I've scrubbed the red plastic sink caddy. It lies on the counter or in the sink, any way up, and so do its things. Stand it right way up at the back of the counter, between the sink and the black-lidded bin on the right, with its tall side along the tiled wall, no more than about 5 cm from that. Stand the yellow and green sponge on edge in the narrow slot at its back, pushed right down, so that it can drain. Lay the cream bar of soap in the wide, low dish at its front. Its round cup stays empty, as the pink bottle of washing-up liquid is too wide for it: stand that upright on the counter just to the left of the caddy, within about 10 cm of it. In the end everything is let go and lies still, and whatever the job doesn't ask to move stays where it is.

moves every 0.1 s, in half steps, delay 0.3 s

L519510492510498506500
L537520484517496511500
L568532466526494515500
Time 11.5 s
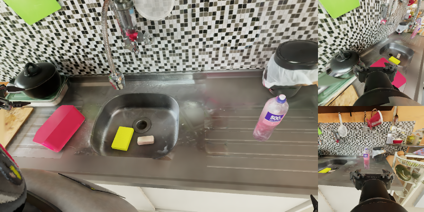C551 R587633279501529596600502499103e511644172 L347632382564559550561501421102e318602256

L584534463533492519500e557542389
L602538453536492523500e577544374
L610538449537490527500
L603540448537490527500
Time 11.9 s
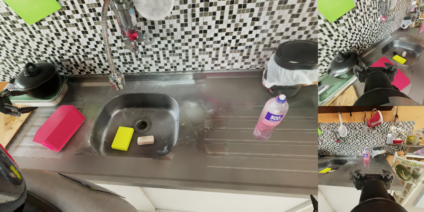C551 R587633279501529596600502499103e511644172 L352637379554556563566519427102e324608243

L594540451537490527500
L566538457530490524500
L551534460523490520500e572468429
L529530463519490520500e545448445
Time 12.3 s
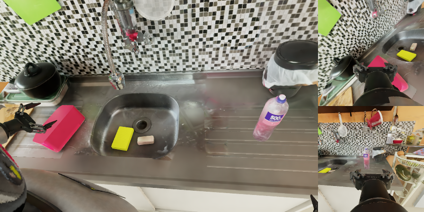C551 R587633279501529596600502499103e511644172 L367647369535547581565551443102e343614218

L520532459515492519500
L509528457513488520500
L504524452511486520500e525438466
L499516447503482522500e489408478
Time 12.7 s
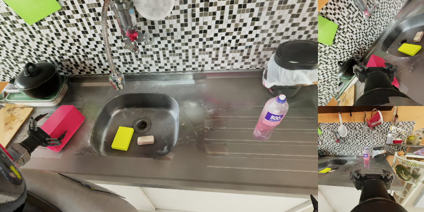C551 R587633279501529596600502499103e511644172 L374654362520537591558570459102e359610203

L493516440494478528500
L494506456493480522500
L492506471491484514500e477466505
L495514495493490508500e451490521
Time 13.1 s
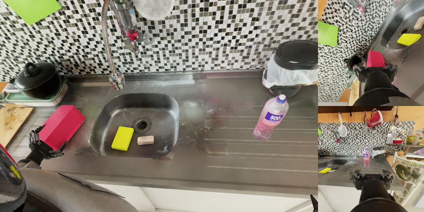C551 R587633279501529596600502499103e511644172 L372658352502534594548582469102e364599196

L502526510
L502518510
L498512500e484502510
Le485496507
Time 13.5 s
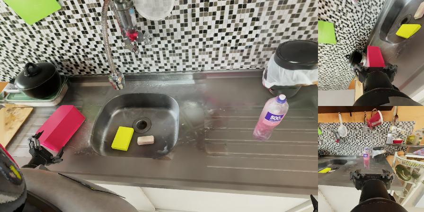C551 R587633279501529596600502499103e511644172 L370661348489538592542585470102e360592197

L502504498
L500504498
hold
hold
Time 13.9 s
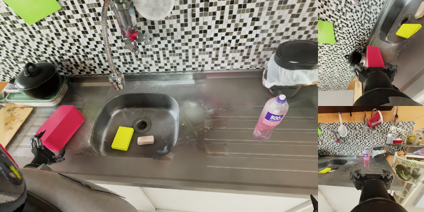C551 R587633279501529596600502499103e511644172 L370662349489538592543585470102e357594199

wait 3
L500506500
L500512502
L499512513500498500500e454510531
L498506521500496502500e442516542
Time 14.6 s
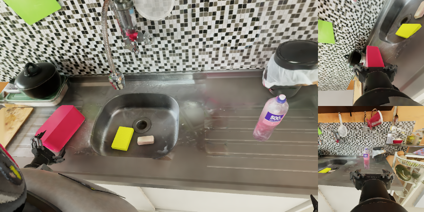C551 R587633279501529596600502499103e511644172 L370663348489539592543585469102e356595200

L503502524502496502500
L501502524502494500500
L499502525502494500500e477532528
L501498522e474526528
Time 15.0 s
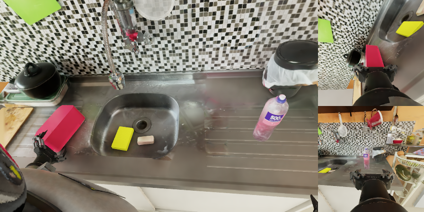C551 R587633279501529596600502499103e511644172 L369665351486539591543585470102e350597204

L502500516500498500500
L498500511
L502498508
hold
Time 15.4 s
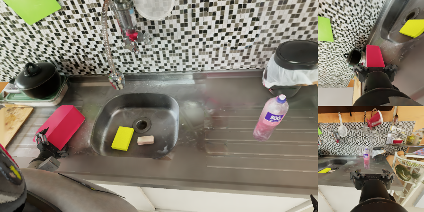C551 R587633279501529596600502499103e511644172 L369665355483538591544585472102e346603209

L500498502502500500460
L500498502502500500460
L500500500500500500460
L500498500500500500460
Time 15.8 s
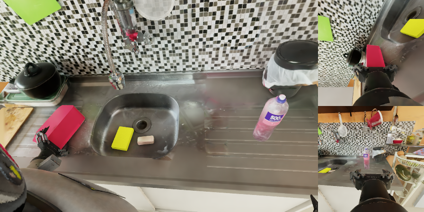C551 R587633279501529596600502499103e511644172 L369665356483538591544585472098e346605209

L500498500500500500460
L500498500500500500460
L500486502504500499490
L500472502506500501490
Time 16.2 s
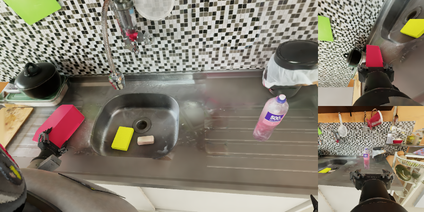C551 R587633279501529596600502499103e511644172 L369666356483538591544585473079e346605209

L497456513509500502490
L495446524509500502460
L494444538506500501460e479510523
L498442548504500499460e474524532
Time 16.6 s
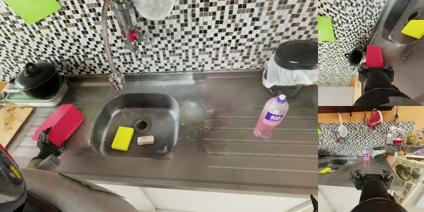C551 R587633279501529596600502499103e511644172 L369663356482536591544586474077e346604209

L501458533
L503476514
L501494504
L501494504
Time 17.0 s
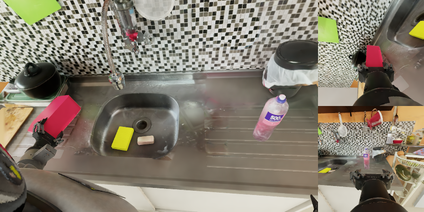C551 R587633279501529596600502499103e511644172 L367654362482535592544586476077e344606212

L501494504
L500494502
L500496502
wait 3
L507506511497512497490
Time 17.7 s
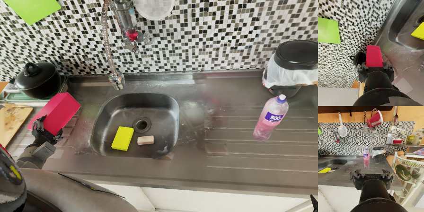C551 R587633279501529596600502499103e511644171 L367653363482534592544587477077e343606213

L511512520494524493490
R475500524499494504492e508472474 L507516523488532492490
R451502546500488508493e515466468 L512514526483538489490
R419508569498480511483 L524496523479542488490
R407506580499480513487 L531486518473540490490
R396502587501478514480e531492499 L552468513469538490490
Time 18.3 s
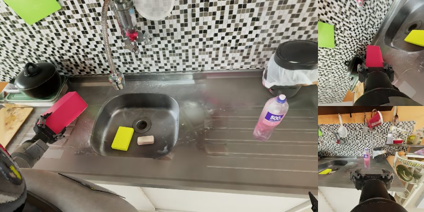C551 R585633282498529596600505500099e512642170 L373654368503540592545581463077e337600217

R394502587501478514486e538486496 L569456507467536491490
R392512583499478513479 L588454499463532492490
R391510582501480512485 L597458495459530493490
R389506580501482512479e542498513 L608470490459526491490
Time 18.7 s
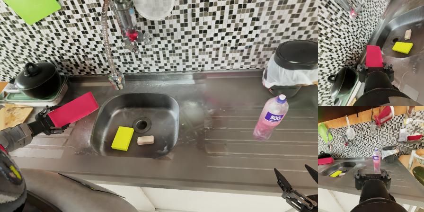C551 R568634298483528595598514513080e517640169 L384651370534556576538566435077e327593229

R386504578501482512486e554492511 L605482493459520489490
R383508571498480511480 L596508491453512484490
R382506569499482513486 L583526496453504482490
R380502568499486513490e549512538 L559546497453492480490e500470602
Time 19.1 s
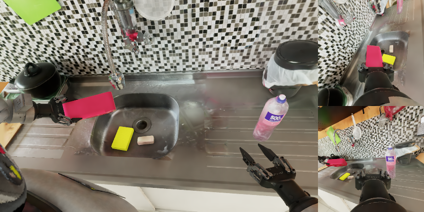C551 R547636315470526592594523525057e524641172 L406644367552572547526539412077e316590256

R377500564497486513500e555508543 L543552501454484479490e503466579
R373504555494484511500 L527552500455478481490
R375500554496486511500 L522548497455474481490
R372496549496488511500e521534569 L518542496455470481490
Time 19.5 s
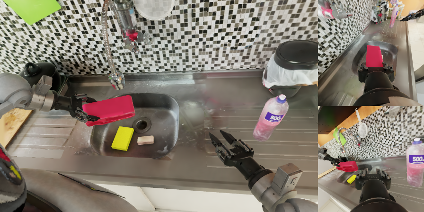C551 R525638329459524588589531533040e533643179 L425648365564573522528504404077e314587282

R500500500500500500500 L500500500500500500490
R500500500500500500500 L500500500500500500490
R499510513 L519476502493492489490
R471494508 L503510493491496498490
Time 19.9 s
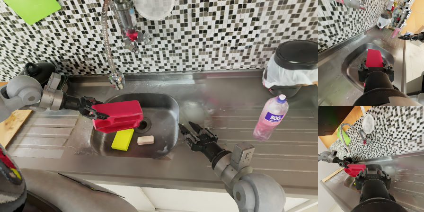C551 R504638338451523584584538539040e538649190 L430652365571569515538481410077e315585290

L495504503
Re482512504 L497502503
Re482512504 L497502503
R500496500 L497502503
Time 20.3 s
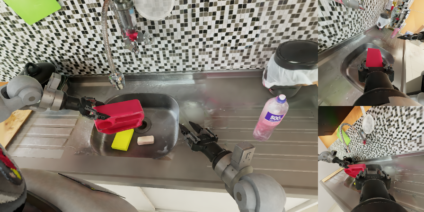C551 R504639339452524584584538538040e539647189 L432650365572568515539479410076e315585290

hold
hold
hold
hold
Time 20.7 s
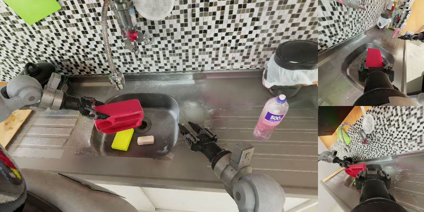C551 R504639339451524584584539538040e538649190 L432650365572568515539479411076e315585290

hold
hold
hold
hold
R474504514501500504500 L505496503492494492490
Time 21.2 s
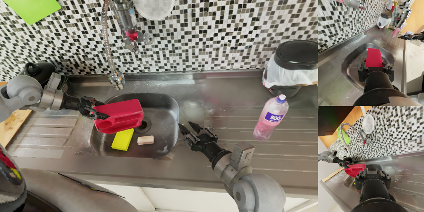C551 R504639339451524584584538538040e537649190 L432651365572568515539479411076e315585290

R448508526502500508500 L510494506484488485490
R416504537496500511500e496526546 L511494512477480480490
R401502544492500510500e509528568 L514494515472476477490
R388494541489496507500 L514494515470472474490e499484506
R386492540487496505500 L512490518468470474490e498482502
R390488532486496501500e555504617 L505484515470470476490
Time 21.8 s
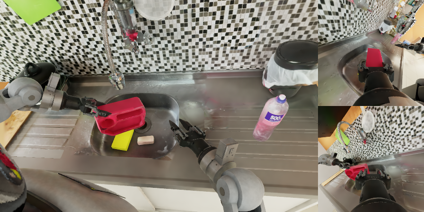C551 R493640345452523585583543535040e536653197 L434649367578561515545462419076e315585290

R393488526484494500500e547500627 L506472517474470475490
R401488516484494493500 L503472512476472477490
R404488511486496493500 L508468507481478478490
R413488503490496494500e487504605 L505472505486482483490
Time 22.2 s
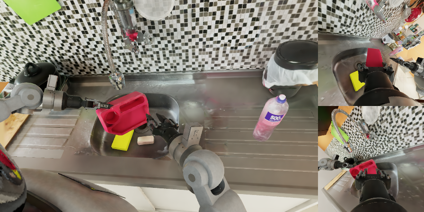C551 R473640353451531581581550530040e541657217 L436646371585549520551437441076e315584289

R423488496492498493500e479502589 L505478505491486488490
R445494494492500493500 L504486501496494493490
R451492490495500495500 L505494497
R474496493e501492533 L503498497
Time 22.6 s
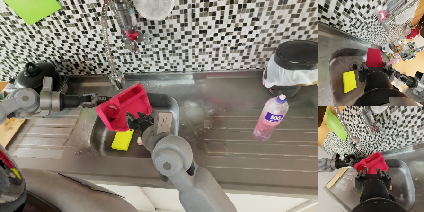C551 R456638354452541577583548526040e541658239 L436640373587540528549424458076e314584285

R485498495e518488518
R502504502 L502496498
R500504500 L502496498
L502498498
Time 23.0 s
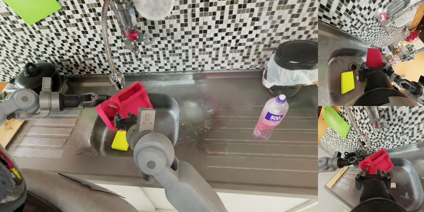C551 R448636353453545576585547524040e537658248 L437639373587539529548422460076e314584284

hold
R500504500
hold
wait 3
R489510517502500500500
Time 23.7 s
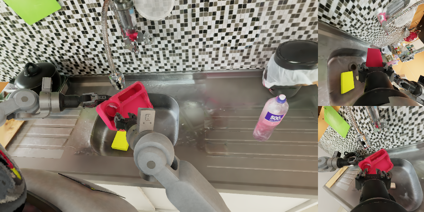C551 R448637353453545576585547524040e539657249 L437639373587539529548422459076e314585284

R477520536504500501500
R471528543e515482540
R471530545e522474553
R480524537
R483516526
R488506513e511484524
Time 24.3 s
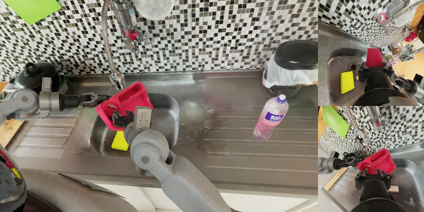C551 R444640360453543577585547525040e539656253 L437639373587539529548422459076e314585284

R495500505e516484519
R500500502502500498461
R500500500500500500461
R500498500500500500472
